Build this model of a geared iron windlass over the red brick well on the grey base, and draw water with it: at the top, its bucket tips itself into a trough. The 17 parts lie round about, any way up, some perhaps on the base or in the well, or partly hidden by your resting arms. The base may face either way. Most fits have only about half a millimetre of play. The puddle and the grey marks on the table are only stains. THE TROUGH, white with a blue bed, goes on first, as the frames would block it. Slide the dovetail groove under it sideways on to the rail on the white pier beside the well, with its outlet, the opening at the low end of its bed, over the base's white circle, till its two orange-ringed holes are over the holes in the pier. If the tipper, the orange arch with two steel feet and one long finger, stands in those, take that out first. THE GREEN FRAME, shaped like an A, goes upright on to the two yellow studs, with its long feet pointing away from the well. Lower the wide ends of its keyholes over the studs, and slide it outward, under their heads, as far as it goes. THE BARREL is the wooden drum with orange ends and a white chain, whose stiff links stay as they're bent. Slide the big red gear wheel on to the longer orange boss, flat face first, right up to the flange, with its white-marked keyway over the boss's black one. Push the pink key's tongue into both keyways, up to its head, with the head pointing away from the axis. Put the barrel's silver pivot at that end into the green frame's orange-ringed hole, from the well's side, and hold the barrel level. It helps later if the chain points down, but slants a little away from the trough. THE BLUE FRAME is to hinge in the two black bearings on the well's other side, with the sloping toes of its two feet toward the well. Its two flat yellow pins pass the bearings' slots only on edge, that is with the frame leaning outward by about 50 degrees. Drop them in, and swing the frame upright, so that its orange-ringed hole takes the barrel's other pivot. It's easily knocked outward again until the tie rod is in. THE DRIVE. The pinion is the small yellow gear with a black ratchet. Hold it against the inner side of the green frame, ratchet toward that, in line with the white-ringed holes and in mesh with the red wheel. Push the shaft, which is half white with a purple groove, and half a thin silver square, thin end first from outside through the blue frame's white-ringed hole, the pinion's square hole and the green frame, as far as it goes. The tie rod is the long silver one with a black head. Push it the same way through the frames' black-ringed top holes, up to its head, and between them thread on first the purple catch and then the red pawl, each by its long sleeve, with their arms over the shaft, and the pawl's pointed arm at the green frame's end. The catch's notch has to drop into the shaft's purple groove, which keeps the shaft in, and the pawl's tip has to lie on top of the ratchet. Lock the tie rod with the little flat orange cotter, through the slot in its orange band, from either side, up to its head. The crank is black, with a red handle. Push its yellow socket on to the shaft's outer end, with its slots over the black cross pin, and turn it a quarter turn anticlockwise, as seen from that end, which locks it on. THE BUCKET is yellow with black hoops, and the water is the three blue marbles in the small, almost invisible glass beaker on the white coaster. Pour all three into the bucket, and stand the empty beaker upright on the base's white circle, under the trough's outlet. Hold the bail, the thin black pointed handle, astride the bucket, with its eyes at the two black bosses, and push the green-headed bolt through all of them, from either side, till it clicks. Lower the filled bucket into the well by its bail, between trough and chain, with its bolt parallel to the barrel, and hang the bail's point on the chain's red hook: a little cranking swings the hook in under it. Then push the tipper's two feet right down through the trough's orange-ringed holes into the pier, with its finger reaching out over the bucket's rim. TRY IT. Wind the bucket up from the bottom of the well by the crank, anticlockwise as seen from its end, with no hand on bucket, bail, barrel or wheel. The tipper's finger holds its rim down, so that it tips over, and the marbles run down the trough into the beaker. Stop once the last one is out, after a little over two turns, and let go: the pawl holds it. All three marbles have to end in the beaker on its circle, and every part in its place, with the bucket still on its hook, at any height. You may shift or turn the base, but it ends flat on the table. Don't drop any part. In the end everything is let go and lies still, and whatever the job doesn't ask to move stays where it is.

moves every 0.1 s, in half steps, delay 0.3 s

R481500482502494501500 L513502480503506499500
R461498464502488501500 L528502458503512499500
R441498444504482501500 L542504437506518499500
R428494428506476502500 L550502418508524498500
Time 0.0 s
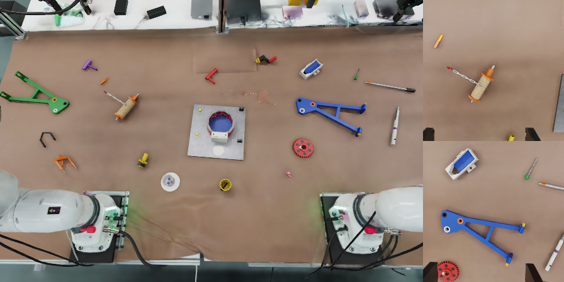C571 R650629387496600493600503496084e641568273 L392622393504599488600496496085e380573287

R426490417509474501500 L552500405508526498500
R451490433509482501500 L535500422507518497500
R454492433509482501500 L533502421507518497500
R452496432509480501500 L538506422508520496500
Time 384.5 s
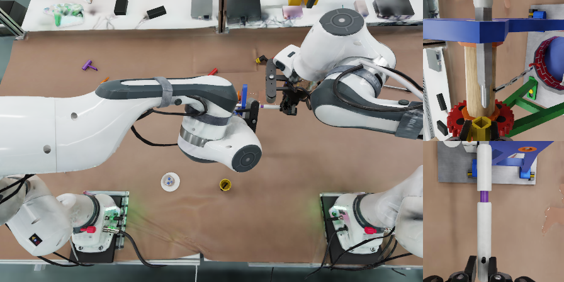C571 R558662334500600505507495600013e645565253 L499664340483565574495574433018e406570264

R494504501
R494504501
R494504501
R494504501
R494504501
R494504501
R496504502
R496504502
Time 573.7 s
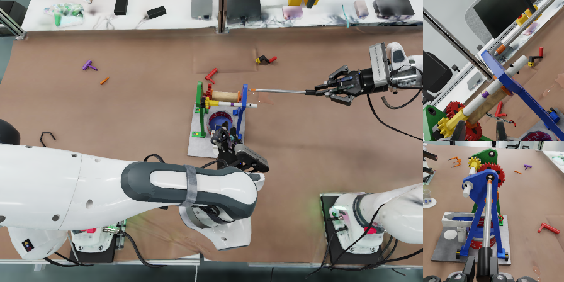C571 R584654344415552510507493599016e654570229 L511658315502530595571566477031e410571256

R499494494
R499496494
R499496494
R499496494
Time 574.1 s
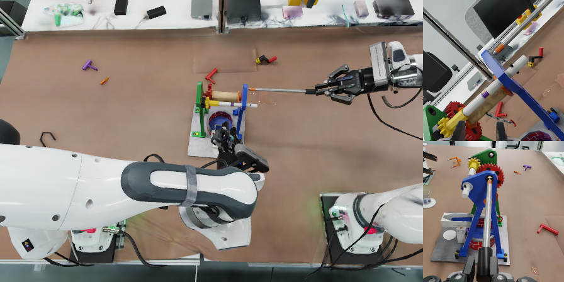C571 R584653345415552510507493599016e654570229 L511658315502530595571566477031e410571256

R501496496
R501496496
R501496496
R501496496
R501496496
R501496496
R502498497
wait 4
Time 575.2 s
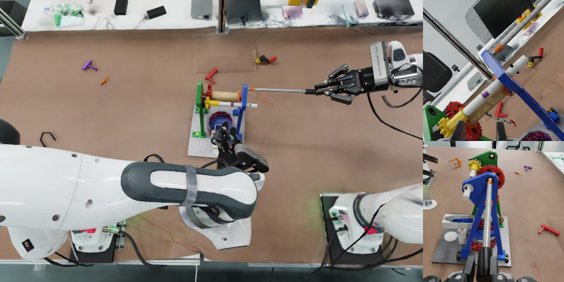C571 R583653344415552509507494600016e654570229 L511658315502530595571566477031e410571256

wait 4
R501500498
R498500499
R497500498
R494500498
R491500499
R491500499
R488500499
R487500501
R486500500
R484500502
R484500502
R483500503
R482500505
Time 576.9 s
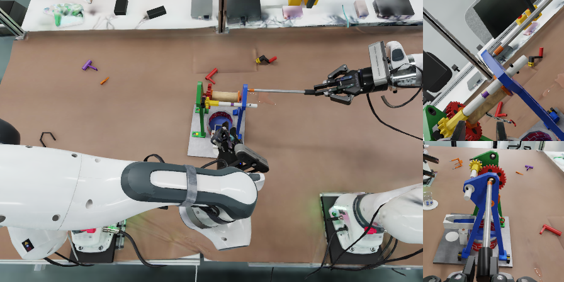C571 R582653344415552509507494600016e654570228 L511658315502530595571566477031e410571256

R481500504
R482500505
R482500505
R484500506
R484500506
R486502507
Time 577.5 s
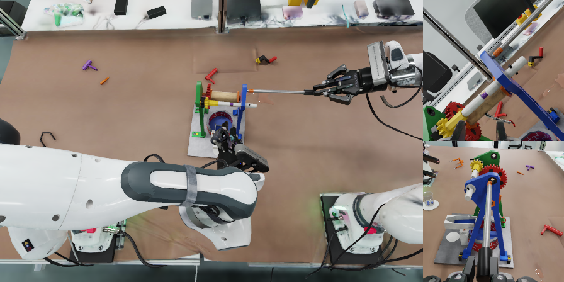C571 R582652344415552508506494600016e654570229 L511658315502530595571566477031e410571256

R486502507
R487502506
R487502506
R487502506
R487502506
R487502506
R487502506
R488502504
R488502504
